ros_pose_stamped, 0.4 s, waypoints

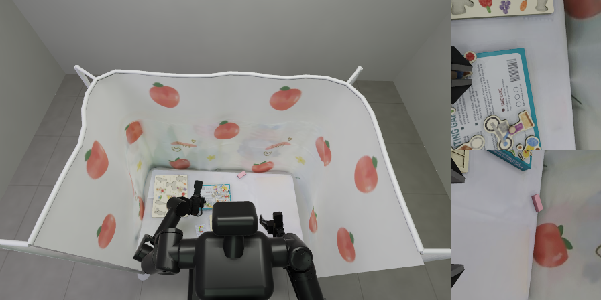R 251 -229 146, 80 12 -59, 14 -99 -1, 86. L 373 172 81, 47 -7 -88, -15 -99 0, 9. Camera -112 40 1499, 51 -2 -86, -1 -100 1
right_pose: {position: {x: 0.2506, y: -0.2292, z: 0.1461}, orientation: {x: -0.890, y: -0.060, z: -0.451, w: 0.038}}
right_gripper: {position: 0.0858}
left_pose: {position: {x: 0.3729, y: 0.1722, z: 0.0806}, orientation: {x: 0.966, y: -0.074, z: 0.246, w: 0.018}}
left_gripper: {position: 0.0094}

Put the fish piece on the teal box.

right_pose: {position: {x: 0.2506, y: -0.2291, z: 0.1462}, orientation: {x: -0.890, y: -0.061, z: -0.451, w: 0.039}}
right_gripper: {position: 0.0859}
left_pose: {position: {x: 0.3809, y: 0.1434, z: 0.0790}, orientation: {x: 0.963, y: -0.102, z: 0.247, w: 0.024}}
left_gripper: {position: 0.0046}
